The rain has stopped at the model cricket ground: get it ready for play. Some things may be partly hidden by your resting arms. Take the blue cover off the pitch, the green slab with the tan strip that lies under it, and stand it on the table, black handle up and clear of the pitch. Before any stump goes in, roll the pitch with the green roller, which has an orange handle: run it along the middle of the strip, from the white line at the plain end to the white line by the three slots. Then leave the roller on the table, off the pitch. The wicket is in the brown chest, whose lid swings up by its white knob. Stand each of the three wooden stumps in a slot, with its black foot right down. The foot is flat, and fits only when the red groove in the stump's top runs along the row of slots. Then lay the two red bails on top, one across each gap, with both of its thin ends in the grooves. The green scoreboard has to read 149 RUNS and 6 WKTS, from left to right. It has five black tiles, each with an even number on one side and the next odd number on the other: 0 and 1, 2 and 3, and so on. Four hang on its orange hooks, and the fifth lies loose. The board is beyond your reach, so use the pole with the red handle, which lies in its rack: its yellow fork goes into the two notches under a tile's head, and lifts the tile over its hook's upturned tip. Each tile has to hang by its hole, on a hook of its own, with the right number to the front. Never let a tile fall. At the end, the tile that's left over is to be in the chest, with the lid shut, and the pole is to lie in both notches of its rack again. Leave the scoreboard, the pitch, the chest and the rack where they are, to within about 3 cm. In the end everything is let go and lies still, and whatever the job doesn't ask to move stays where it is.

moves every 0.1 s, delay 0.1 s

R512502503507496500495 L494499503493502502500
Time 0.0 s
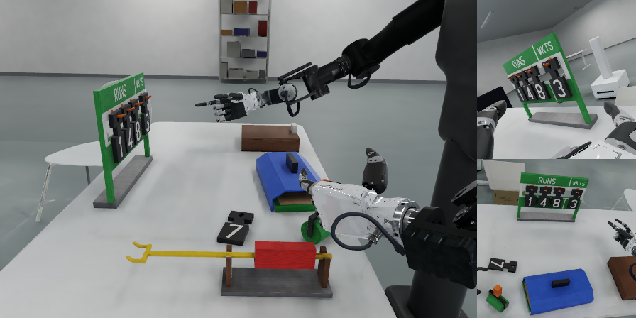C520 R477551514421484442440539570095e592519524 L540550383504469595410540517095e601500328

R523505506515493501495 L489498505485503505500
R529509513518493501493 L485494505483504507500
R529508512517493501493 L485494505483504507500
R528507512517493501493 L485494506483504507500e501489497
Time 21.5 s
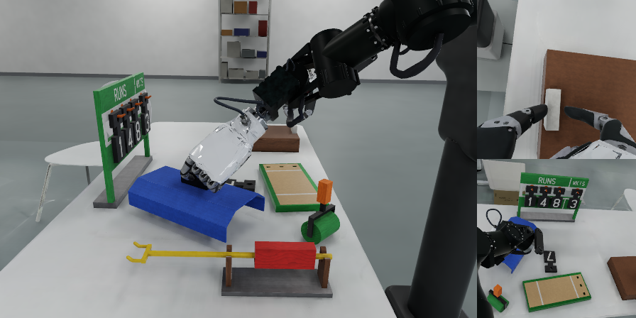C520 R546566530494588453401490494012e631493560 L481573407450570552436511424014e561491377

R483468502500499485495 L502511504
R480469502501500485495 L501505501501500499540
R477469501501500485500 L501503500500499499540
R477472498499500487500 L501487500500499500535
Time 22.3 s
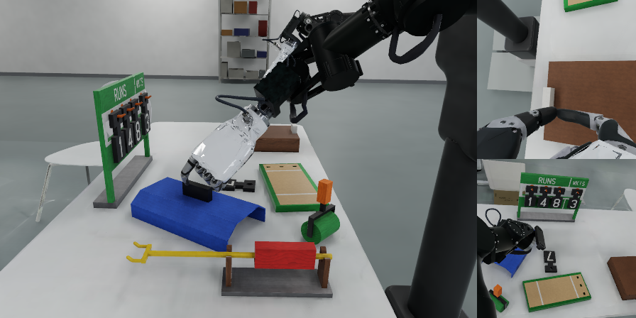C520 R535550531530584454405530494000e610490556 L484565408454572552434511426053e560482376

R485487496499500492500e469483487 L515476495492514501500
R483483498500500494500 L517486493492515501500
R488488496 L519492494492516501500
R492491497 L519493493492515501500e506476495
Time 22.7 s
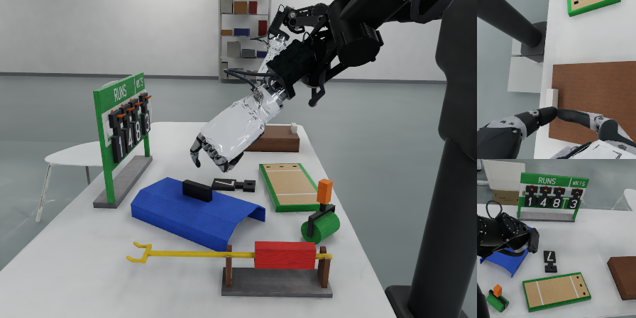C520 R531546530538580454408540495000e600485551 L491558405465578552418501442053e562471372

R499498499e497489498 L519493495492515500500e506476498
Re497487498 L518490499492516500500
R497495501 L519493496491516500500
R498496499 L519494495492516501500
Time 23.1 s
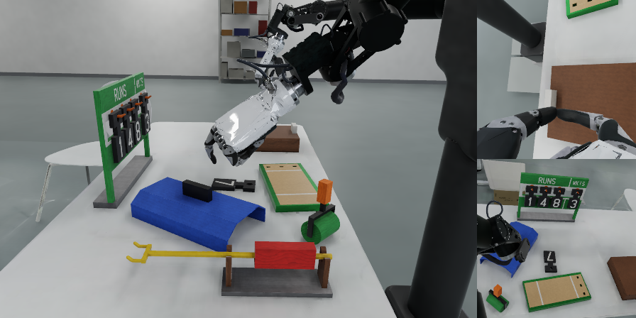C520 R531546531538580454409540495000e599482551 L499556402477585548407496463053e565463370

R497497498 L519494496492516501500
L520495495492515500500
R498498499e497489498 L520495496492516500500
R499498499e497488498 L519496495491516500500
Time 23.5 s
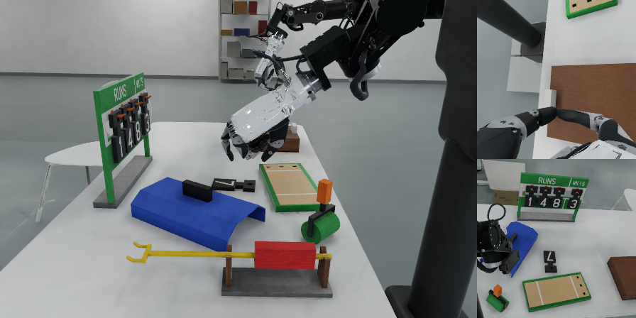C520 R531547530538580453409541494000e599481550 L508555400488590541401492487053e568456368

R498495501 L519496496491516500512
L519497497492516500512e508491492
R501502500 L519498496492515501507e508492490
L520499493492514500500
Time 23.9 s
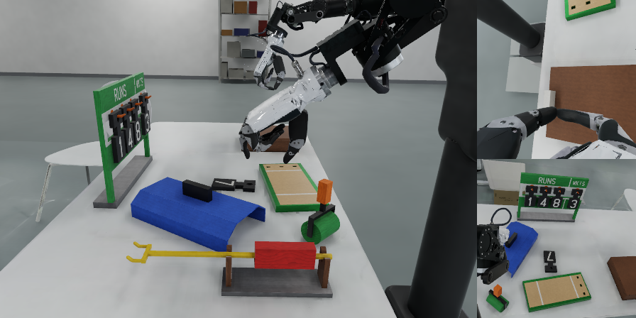C520 R531545530538580454408540494000e598478550 L517554398497596529402492516061e571451367

Re496490497 L520499495492515500500
Re496489497 L519498496492516500500
R498496501 L519500496492516500500
L519500497491516501500e506494494
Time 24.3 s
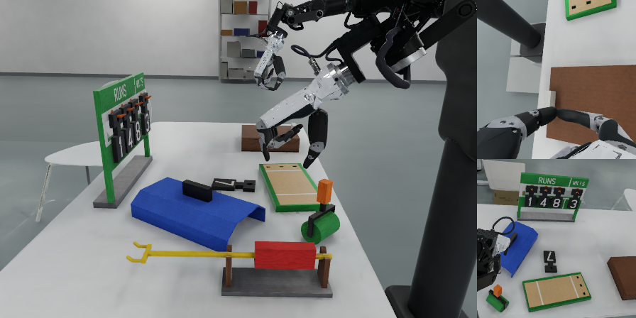C520 R530545530537580454408539494000e598476550 L524554395502598518407495536061e573448367

R502502501 L520500497491516501500e506495492
R501502501 L520501494492514500500
L518501495492513500500
Re496492496 L515500498494512500500
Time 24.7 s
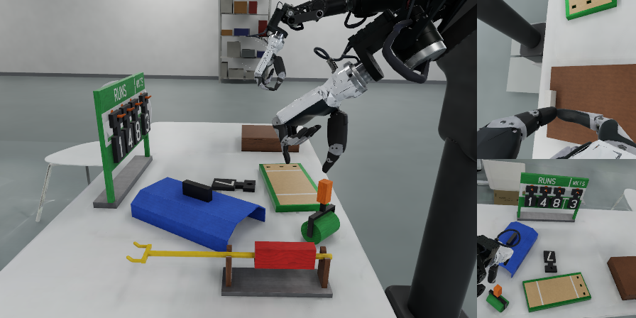C520 R531545530538580454408540494000e598476549 L532555393504600504417501556061e575446365

Re496491496 L512500499495510500500e505498492
R498497499 L507500500497506500500e504501487
L505501497498503500500
R502502501 L507502497498504500500
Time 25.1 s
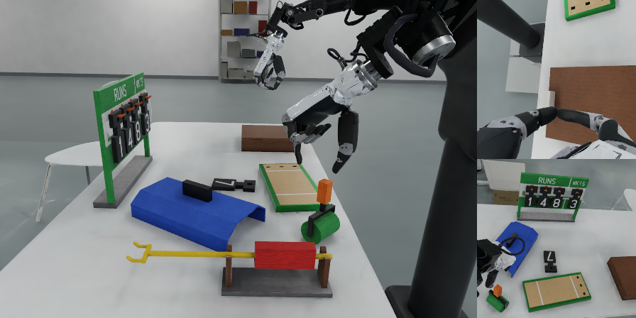C520 R530545530537580454408539494000e597474549 L535554393504600498424504565061e576445365

R501501501 L507501498497505500500
L506500499497505500500
L506500499497504500500e503500493
Re496493496 L506501499498504500500e503501491
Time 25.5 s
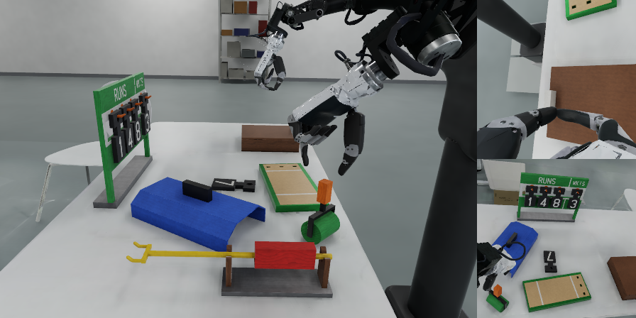C520 R531545530538580454408540494000e597473549 L538555393504600493429507570061e577444364

Re496492496 L505501498499503500500
R498497500 L504501498
hold
R502502501
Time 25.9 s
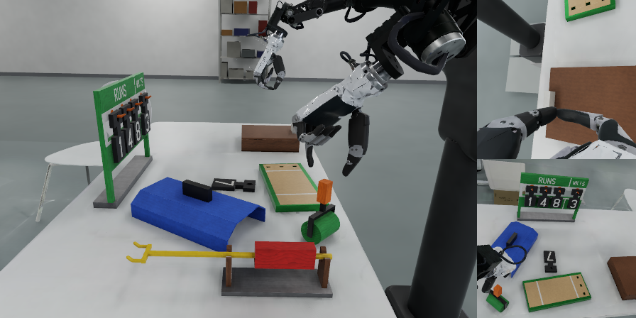C520 R530545530537580454408539494000e596472548 L539555392503600492431508572061e578444363

R501501501
hold
hold
hold
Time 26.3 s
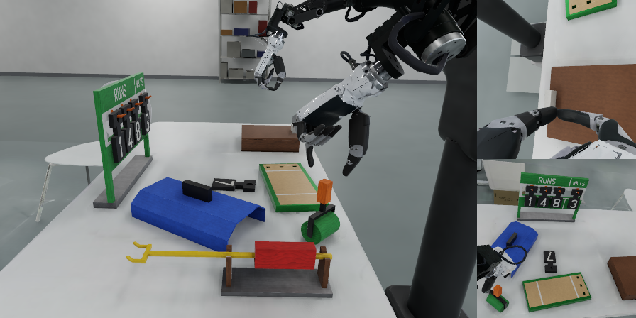C520 R531545530538580454408540494000e597472548 L539555392503600492431508572061e578444363

hold
R505507500500500507540
R511514500500500514540
R519517503500500515540
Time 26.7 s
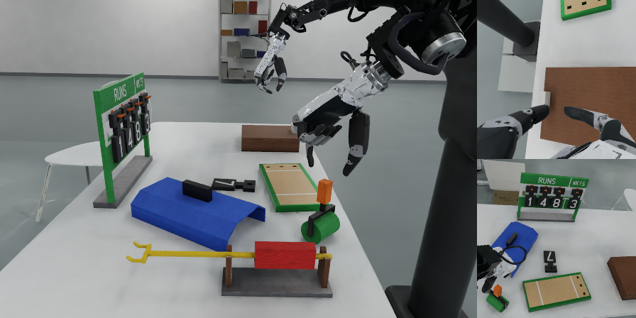C520 R531548529528584454404529493030e602471551 L539555392503600492431508572061e578444363

R518517503500501515528
R518517503500501515515
R518518503500501515506
R519520502500501514500
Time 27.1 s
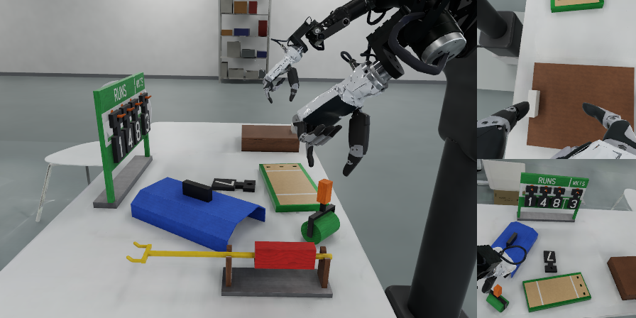C520 R537555530503589454400500494055e614473558 L539555392503600492431508572062e578444363

R519520501500500514500
R519520501500500515500
R519520501500501515500
R520522500500500514500
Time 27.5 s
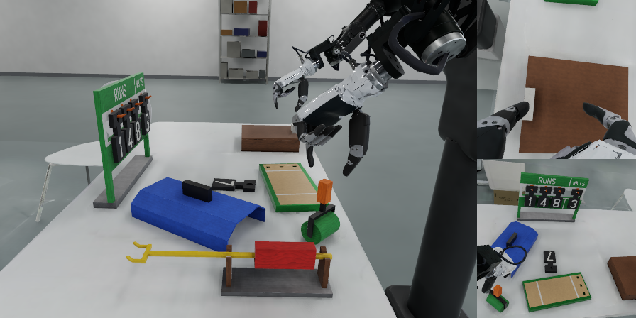C520 R542560530482587454403477494055e618477559 L539555392503600492431508572062e578444363

R520522499500500514500
R516526499500500510500
R513530498500500505500
R511532500
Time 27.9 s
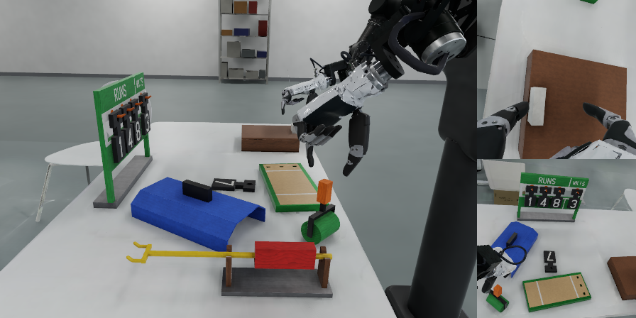C520 R544567529466582454409458492055e620485560 L539555392503600492431508572062e578444363

R513535503499501497500
R505518499499500499495
R503507498500500499495
R501502500500500499493
